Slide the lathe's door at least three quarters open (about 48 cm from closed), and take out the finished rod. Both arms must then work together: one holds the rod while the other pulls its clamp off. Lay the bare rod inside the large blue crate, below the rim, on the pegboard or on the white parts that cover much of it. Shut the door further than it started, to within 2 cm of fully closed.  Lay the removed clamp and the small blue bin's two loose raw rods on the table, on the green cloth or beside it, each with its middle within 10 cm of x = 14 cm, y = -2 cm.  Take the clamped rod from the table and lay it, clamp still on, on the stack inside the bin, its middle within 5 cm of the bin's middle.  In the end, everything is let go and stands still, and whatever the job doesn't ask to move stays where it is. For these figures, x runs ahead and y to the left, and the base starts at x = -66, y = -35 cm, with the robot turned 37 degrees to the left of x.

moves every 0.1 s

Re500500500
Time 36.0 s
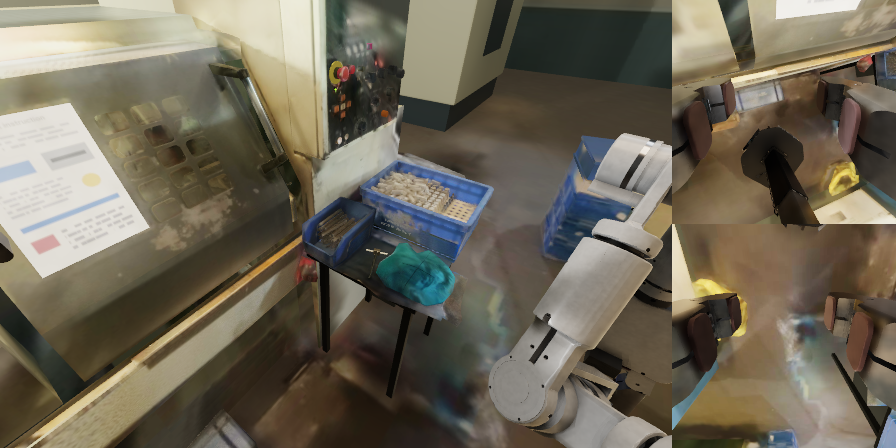C537 R612657319501600498426501567101e568612300 L376578323501595532578480559102e331540294 E500537

R501502499499499500500e500500500
R501504496497499500500e501500501
R501505494495500501500e503500501
R502506492493499502500e504499503
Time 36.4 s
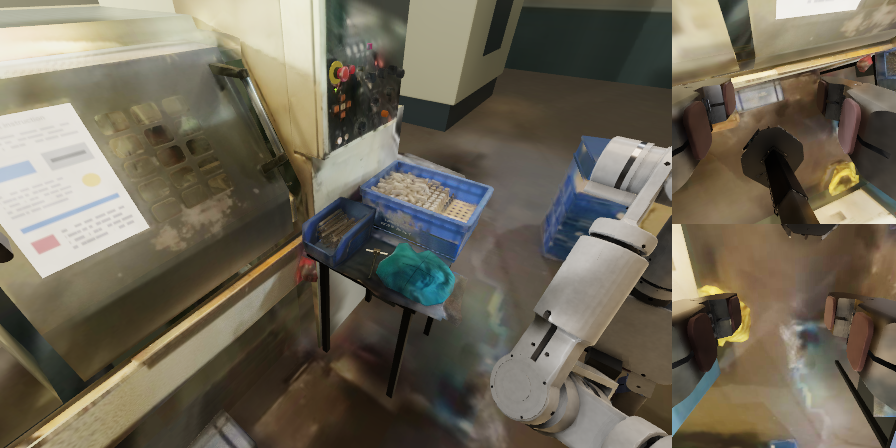C537 R612658318499600494426504567101e569612300 L376578323501595532578480559102e331540294 E500537

R502508489491499502500e505499503
R501509487490499503500e505499503
R500509486489498504500e506498504
R500510484488497505500e507498504
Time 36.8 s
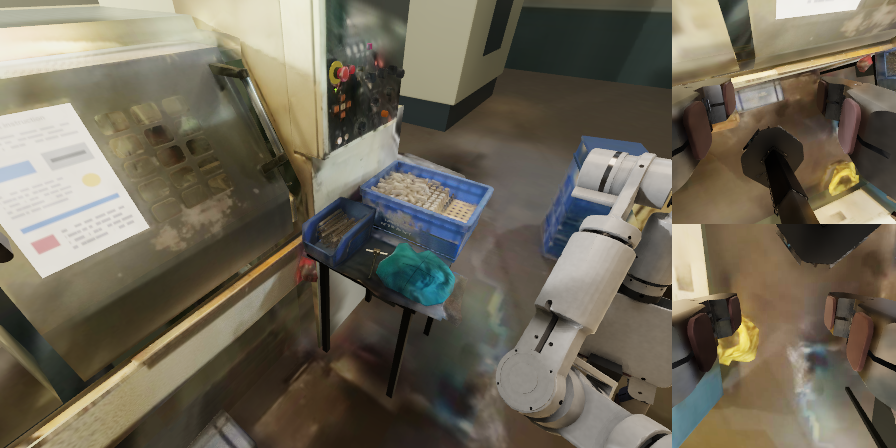C537 R612663310493597475424511564101e572611302 L376578323501595532578480559102e331540294 E500537

R500510482487497505500e508498504
R498509480486497506500e508498504
R498508479485496507500e509498505
R498507479484495508500e511497506
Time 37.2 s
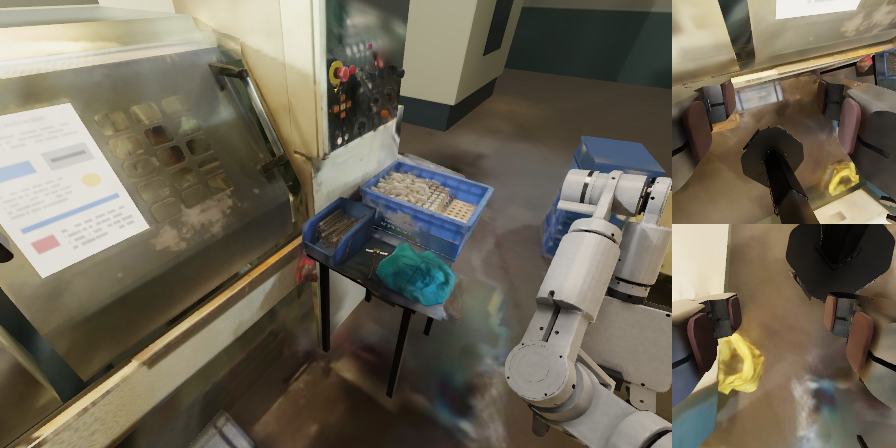C537 R611666301485587454419516557101e576610304 L376578323501595532578480559102e331540294 E500537

R497506478484494509500e511497506
R496504478484493510500e512498505
R496503479484492511500e513497506
R496501480484492512500e513497506
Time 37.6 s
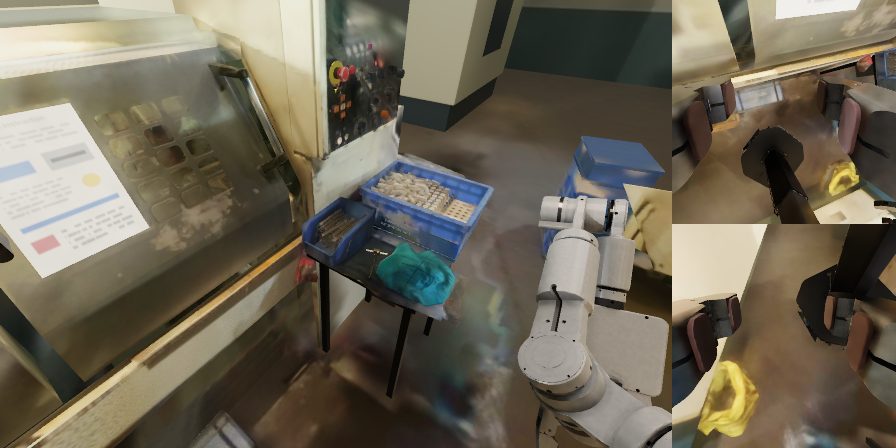C537 R609667292478570432411515544101e581609307 L376578323501595532578480559102e331540294 E500537

R495500480485491513500e514497506
R495499481486489514500e514497505
R495498483486488515500e515497505
R496497485487488516500e517496506
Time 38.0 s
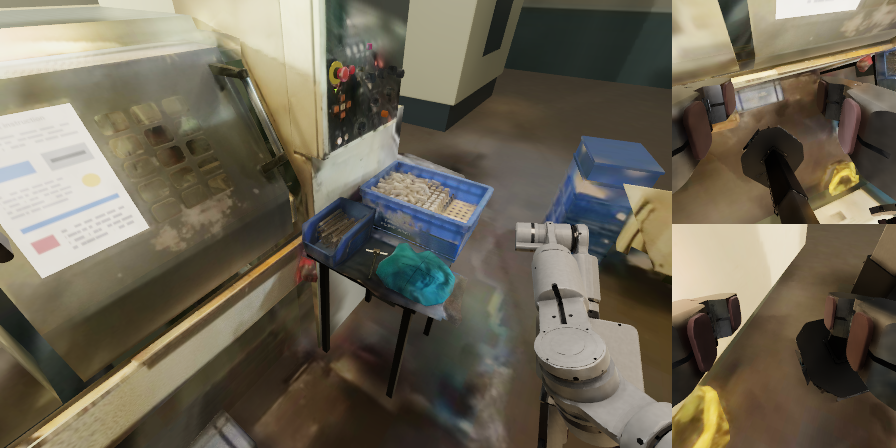C537 R606666284478548415404502526101e588607309 L376578323501595532578480559102e331540294 E500537

R497497487488487518500e517496505
R497497490490486519500e518496505
R497497493492486519500e517497504
R498498495494485519500e517497504
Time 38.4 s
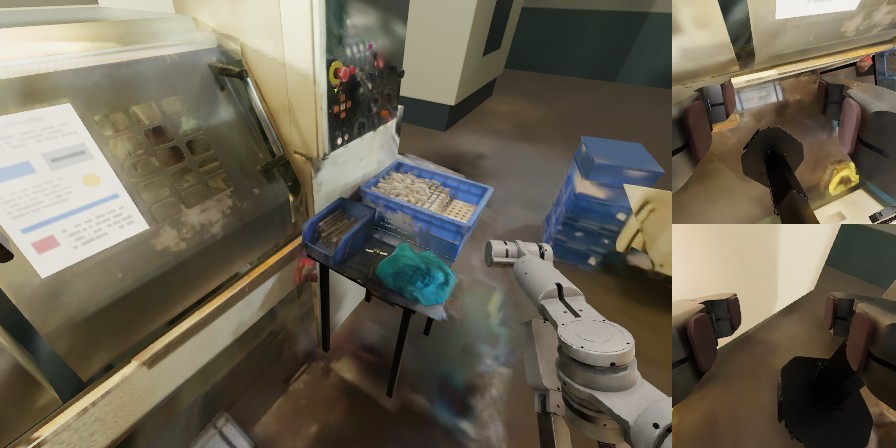C537 R605664280485530406403476507101e596606311 L376578323501595532578480559102e331540294 E500537

R498499497496484520500e517497503
R498499500497484520500e518496503
R499500503499484520500e521495503
R499502506501483520500e518497502
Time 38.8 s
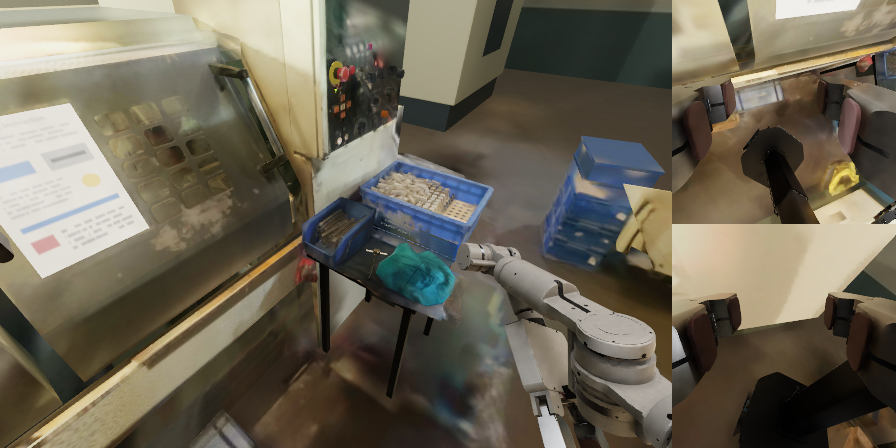C537 R605663281501526403416448486101e602604312 L376578323501595532578480559102e331540294 E500537

R496503508503484520500e523499501
R493504511505485521500e530499501
R493504514507485522500e522498500
R493503516509484520500e519498500
